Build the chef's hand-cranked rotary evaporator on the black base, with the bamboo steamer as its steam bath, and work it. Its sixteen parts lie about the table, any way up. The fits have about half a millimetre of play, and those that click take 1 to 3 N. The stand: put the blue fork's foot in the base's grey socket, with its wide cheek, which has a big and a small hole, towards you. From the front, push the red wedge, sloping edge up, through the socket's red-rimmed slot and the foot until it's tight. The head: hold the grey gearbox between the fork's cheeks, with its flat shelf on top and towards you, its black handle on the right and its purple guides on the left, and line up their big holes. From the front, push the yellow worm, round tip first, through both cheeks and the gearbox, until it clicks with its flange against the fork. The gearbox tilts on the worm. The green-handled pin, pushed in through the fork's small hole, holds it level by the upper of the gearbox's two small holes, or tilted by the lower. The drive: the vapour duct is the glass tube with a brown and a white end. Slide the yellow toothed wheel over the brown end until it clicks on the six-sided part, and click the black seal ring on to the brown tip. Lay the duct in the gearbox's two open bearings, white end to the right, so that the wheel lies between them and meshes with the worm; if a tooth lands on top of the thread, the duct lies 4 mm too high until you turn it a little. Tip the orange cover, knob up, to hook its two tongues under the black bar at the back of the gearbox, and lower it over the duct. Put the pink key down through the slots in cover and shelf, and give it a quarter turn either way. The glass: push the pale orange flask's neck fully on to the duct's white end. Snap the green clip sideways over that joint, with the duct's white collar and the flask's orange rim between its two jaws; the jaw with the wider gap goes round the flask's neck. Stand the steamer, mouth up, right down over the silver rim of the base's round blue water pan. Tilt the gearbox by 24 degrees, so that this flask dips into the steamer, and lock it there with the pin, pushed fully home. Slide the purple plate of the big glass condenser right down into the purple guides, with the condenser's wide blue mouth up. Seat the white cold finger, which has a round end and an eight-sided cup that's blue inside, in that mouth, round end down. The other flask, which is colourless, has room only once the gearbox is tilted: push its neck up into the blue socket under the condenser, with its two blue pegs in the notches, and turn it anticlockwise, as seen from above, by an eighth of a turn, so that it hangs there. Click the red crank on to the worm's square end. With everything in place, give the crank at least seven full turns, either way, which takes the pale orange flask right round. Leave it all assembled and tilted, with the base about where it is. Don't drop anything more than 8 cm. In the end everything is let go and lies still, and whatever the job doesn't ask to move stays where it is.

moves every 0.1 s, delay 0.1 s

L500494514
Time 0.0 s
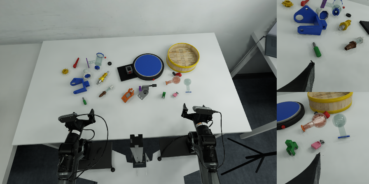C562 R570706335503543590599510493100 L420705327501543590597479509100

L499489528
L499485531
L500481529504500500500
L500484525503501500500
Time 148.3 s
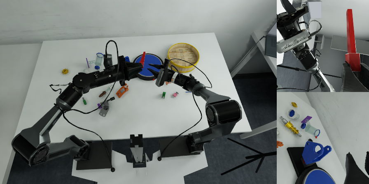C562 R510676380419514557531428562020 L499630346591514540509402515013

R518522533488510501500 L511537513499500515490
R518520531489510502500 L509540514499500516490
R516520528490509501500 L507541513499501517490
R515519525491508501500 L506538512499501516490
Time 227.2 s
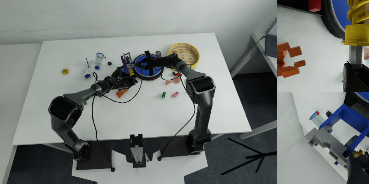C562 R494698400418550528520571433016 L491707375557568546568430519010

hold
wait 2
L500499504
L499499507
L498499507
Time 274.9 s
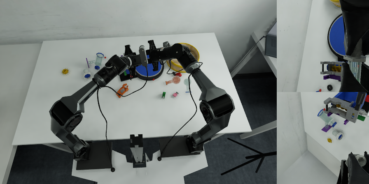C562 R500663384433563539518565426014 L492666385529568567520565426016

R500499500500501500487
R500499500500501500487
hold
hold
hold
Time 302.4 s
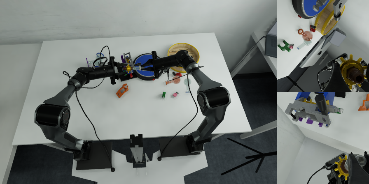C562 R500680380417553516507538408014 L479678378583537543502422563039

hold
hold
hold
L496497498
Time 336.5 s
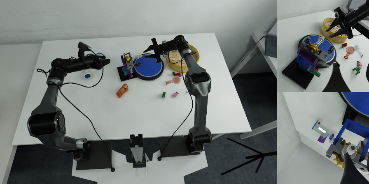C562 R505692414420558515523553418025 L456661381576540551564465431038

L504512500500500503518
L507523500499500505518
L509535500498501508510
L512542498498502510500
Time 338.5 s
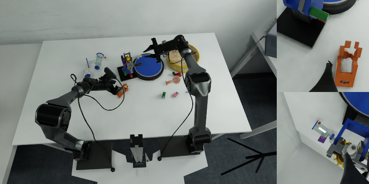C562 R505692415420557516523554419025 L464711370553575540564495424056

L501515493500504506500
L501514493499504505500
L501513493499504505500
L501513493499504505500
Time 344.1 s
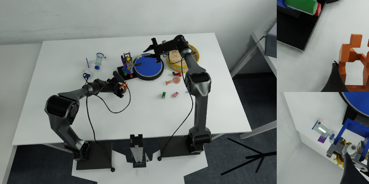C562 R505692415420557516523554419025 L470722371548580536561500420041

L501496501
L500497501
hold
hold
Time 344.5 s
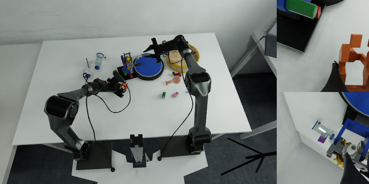C562 R505692415420557516523554419025 L470721371548580537560500420041

hold
hold
R496491496503501500509 L501498501498497497490
R491481492505502501509 L501495503496493495490
R488471485508503501500 L503492504494490492490
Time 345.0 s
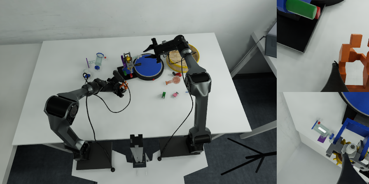C562 R505691414420558516523554419032 L470720371548580536561499421041

R485464481510504502500 L504489505493487490490
R486465481510504502500 L505489504493488490490
R488467478510505502500 L505489505492488489490
R490468475511505502500 L505488505491487489490
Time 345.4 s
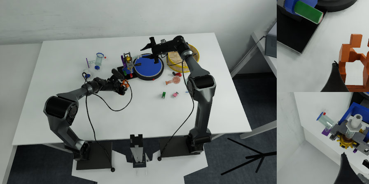C562 R500680406420555524519562424034 L473717372552577537569487429041

R492472477510505502500 L504489505492488490490
R494472474510505502500 L504488505491487489490
R496473471510505501500 L505487505491487488490
R497480476509505501500 L504489505492489489490
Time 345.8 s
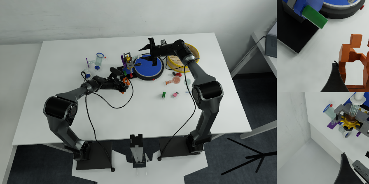C562 R498671397420551533515569429034 L474714373556574537575473440041

R499482477508505501500 L505487505491488488490
R501484475508505501500 L506484506490486487490
R503487475508505501500 L507481506488485485490
R503488477507504501500 L507480507487484484490
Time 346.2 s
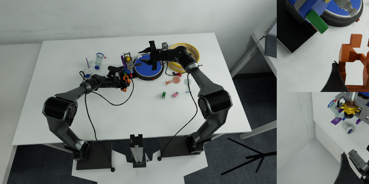C562 R498665388422547541511575435034 L477709375561570538578457454041

R503491482506504500500 L507480506486485483490
R504494485505504500500 L507480506486485483490
R503496491504503500500 L506479506486485483490
R502498496503502500500 L506478506486486483490
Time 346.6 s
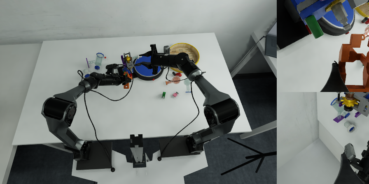C562 R499663382423545545509578438034 L479703376567564539574438475041

L506477506486486483490
L506477506486487483490
L506476506486488483490
L506476506485488483490
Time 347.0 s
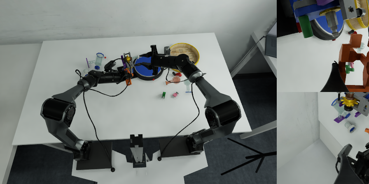C562 R499663382423544546509579439034 L482696378572557540564423495041

L506475506485488483490
L505475506485489482490
L505474505485489482490
L504474505485490482490
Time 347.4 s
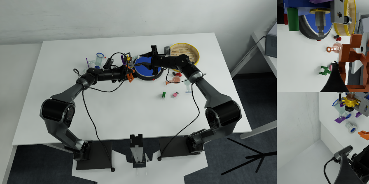C562 R499663382423544547508579440034 L484689379577549540547413515041

L504473505485491483490
L504473505485491483490
L503473505486492483490
L503473504486492483490
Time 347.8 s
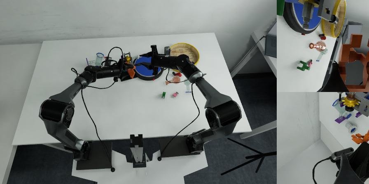C562 R499663382423544547508579440034 L486681381581541541529410533041

L502474504486493484490
L502475503487494484490
L501476503488495485490
L501478503489496487490
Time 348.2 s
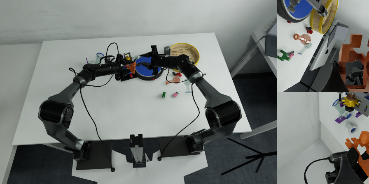C562 R499663382423544547508579440034 L487674381585533542511413548041

L500484503492497490490
L500486502494497492490
L499488502495498493490
L499487502495498493490
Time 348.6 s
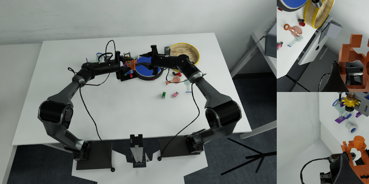C562 R499663382423544547508579440034 L487670382586529541502416555041

L499490502496498494490
L499490502496498494490
L499489502496498494490
L499488502496498493490
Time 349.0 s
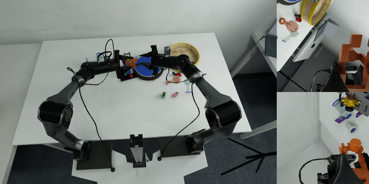C562 R499663382423544547508579440034 L487667382587526541496419559041

L499491502497499495490
L499493502499499497490
L498496502
L498497502
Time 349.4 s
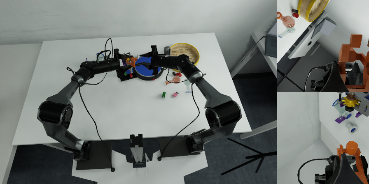C562 R499663382423544547508579440034 L487665382588524541493421561041

L498497502
L498498502
L499498502
L500498501
hold
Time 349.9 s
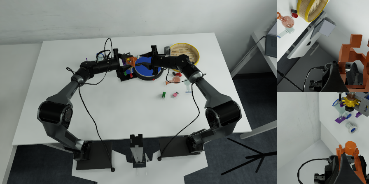C562 R499663382423544547508579440034 L487665382588524542492421561041

hold
hold
hold
R493505506
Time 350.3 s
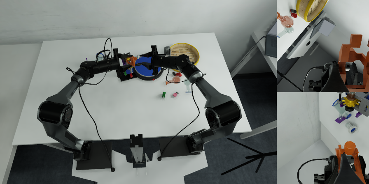C562 R499663382423544547508579440034 L487665382588523542492421560041

R488508510
R485510513
R486510514
R487508512
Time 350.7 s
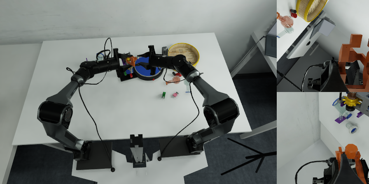C562 R495665384423544547508579439034 L487665382588523542492421560041

R489506511
R491505509
R492505509
R494504507
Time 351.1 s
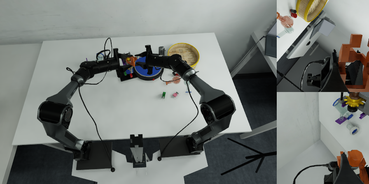C562 R492667386423544547508579440034 L487665382588523542492421560041

R494504507
R493504507
R494504507
R496503506
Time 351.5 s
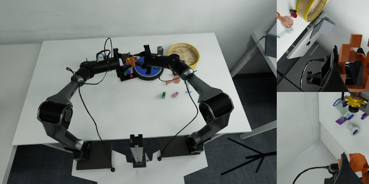C562 R491668387423544547508579440034 L487665382588523542492421560041

R497502504
R498502504
R498502504
R499502504
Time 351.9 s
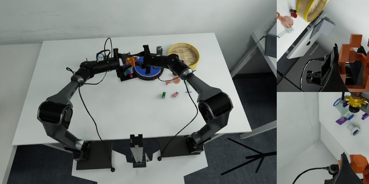C562 R490668387423544547508579440034 L487665382588523542492421560041

R499502503
hold
hold
hold
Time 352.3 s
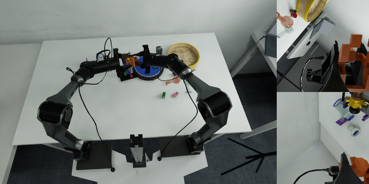C562 R490668388423544547508579440034 L487665382588523542492421560041

hold
hold
R500500500500500501473
R500500500500500501473
R500500500500500500486
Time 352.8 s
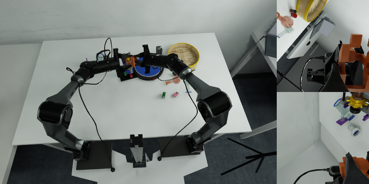C562 R490668388423543547508580440017 L487665382588523542492420560041

R500500499499500500490
R501500499499500500490
R501500499499500500490
hold
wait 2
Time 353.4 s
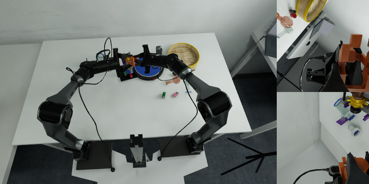C562 R490668388423543547508580440017 L487665382588523542492420560041

hold
L499501500500500500515
L499501500500500500515
L500501500500500500511
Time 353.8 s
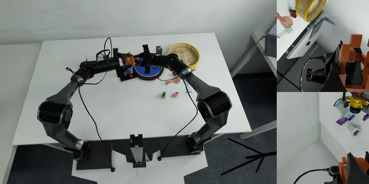C562 R490668388423543547507579439017 L487665382588523542492421560053

hold
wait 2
L496499498
L492498495
L486497492
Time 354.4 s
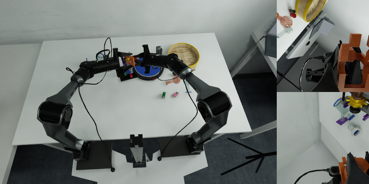C562 R490668388423543547508579439017 L486664382588523543491420560054

L483498491
L484499491
L489501494
L491501494
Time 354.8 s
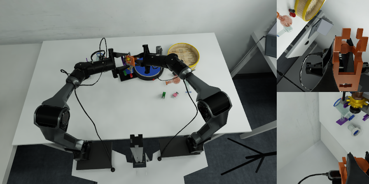C562 R490668388423543547508579439017 L481662380588522543491420559054

L492502495
L492502494
L492502494
L492501495
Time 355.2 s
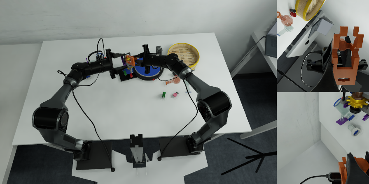C562 R490668388423543547508579439017 L479661378588522543491420559054

L491501495
L493502496
L496503496
L499504497
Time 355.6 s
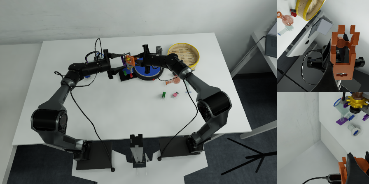C562 R490668388423543547508579439017 L477661378588522543491420559054

L500504498
L500504499
L500504499
L500503499
L500502499
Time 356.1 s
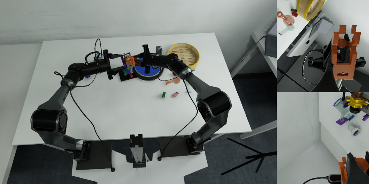C562 R490668388423544547508579439017 L476661377588522543491420560054

hold
hold
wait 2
R506491494503497499490 L498500502504501502500
R511481488506495497490 L497500504507501504500
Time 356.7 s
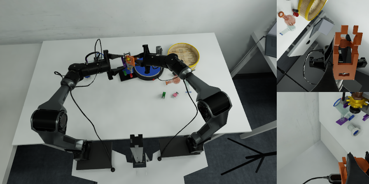C562 R490668388423543547508579440017 L476661377588523542492420560054

R517473481509492494490 L495501506511502507500
R521470478511492492490 L494500508514503508500
R523470477511491491490 L494499509515503508500
R525471475511492491490 L494500510515503508500
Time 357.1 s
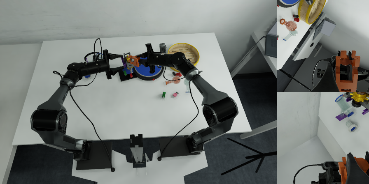C562 R495660382422544544517584448017 L475662378587524543499414552054

R526473474511492490490 L494501510515503509500
R526475474511493489490 L494501510515503509500
R527478473510494488490 L493501510515503509500
R529480472510495487490 L493500510516503509500
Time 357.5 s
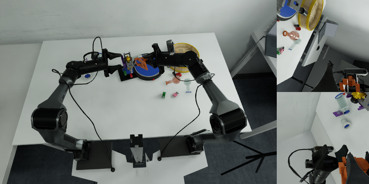C562 R505651372422547542532587462018 L473662380586527543510408537054

R529482473510496487490 L493500510515503508500
R527486480510495484490 L492501510517504510500
R525490486510495481490 L491501512519505511500
R513497508510493479490 L490502512520505513500
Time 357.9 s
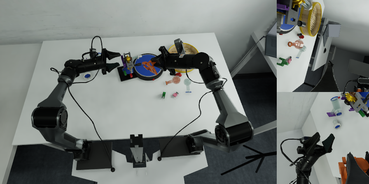C562 R513646364428555542548584474018 L470662382585529544522404520054

R502502526509493479490 L489502513521505513500
R492508539509492480490 L489502512520505513500
R487515544507492480490 L489502512519505512500
R489513534505494485490 L492501510515504509500
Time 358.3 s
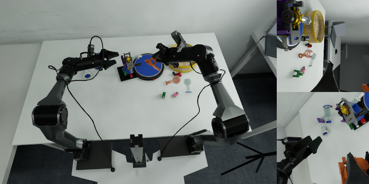C562 R513647373437565543567573488018 L466663385583532545536407499054

R488513533506495485490 L492501510514504509500
R486513535507494485490 L492501510515505510500
R486512531506494487490 L492501509513504509500
R485515533506494486490 L492501509514504509500
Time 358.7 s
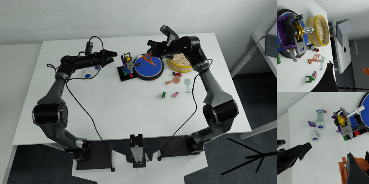C562 R508650382444570544577563497018 L464663387582533546544411486054

R483517534507494485490 L491501510514504510500
R484514530507495487490 L492501509513504509500
R483517531508495486490 L491502509513504509500
R480518532508495485490 L491502510514504510500
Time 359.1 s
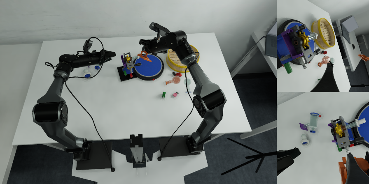C562 R503655391452575545586551507018 L462664389581536546552419472054

R482516529508495487490 L492501509513504509500
R480519528508495486490 L491501509513504509500
R478521529509495486490 L490502510514504510500
R480517525508496487490 L491502509512504508500
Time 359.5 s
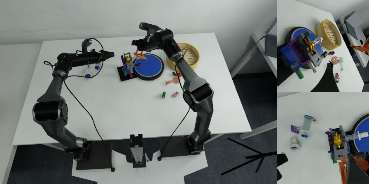C562 R495662401461577550592535518018 L458665391579538548558430458054

R479520525508495487490 L490502510513505509500
R477521525509495486490 L489501510514505510500
R481517520508496489490 L491501508511504509500
R481519518508496489490 L491501508512504509500
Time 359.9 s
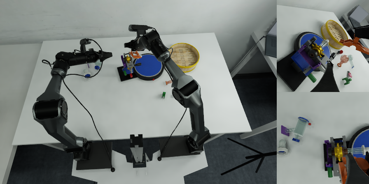C562 R487669407468578555594520526018 L455665393578540548563443447054

R481518517508497489490 L490502509513505510500
R485513514507498492490 L492501508511504508500
R486513512507498493490 L491502509511504508500
R488513511506498494490 L491501508511504508500
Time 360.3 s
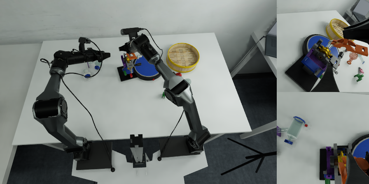C562 R482674410473577558595510530018 L453666394576542549564454439054

R489509511506498495490 L492501508509503507500
R491509509505498497490 L492501508509503507500
R492509507504499498490 L492501508509503507500
R494508506504499499490 L492501507509503507500
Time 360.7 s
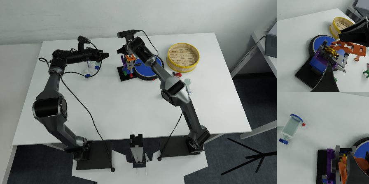C562 R479678412477576561594503533018 L450666396575544550565466432054

R496506505 L492501507509503507500
R497503505 L491501507509504507500
R497497504 L492501507508503506500
R498494503502501502490 L492502507508503507500
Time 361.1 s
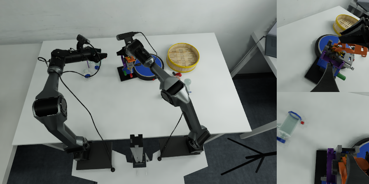C562 R479681412477576561594501534018 L448667397573545551564477427054

R498494504502501502490 L492502507508503507500
R498495504502501502490 L493501507506503506500
R498498503 L496500506504502503500
R499502502 L498500504
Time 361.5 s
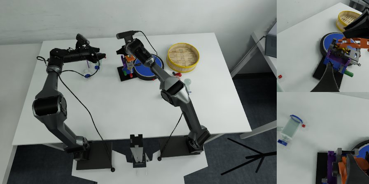C562 R479679413477575562594502533018 L446667398572547551563486424054

R499502501 L499500503
L499500504
L499500504
L499499503
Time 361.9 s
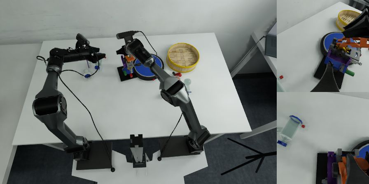C562 R479680413477575562594502533018 L446668398572547551562486423054

L499499502
hold
hold
hold
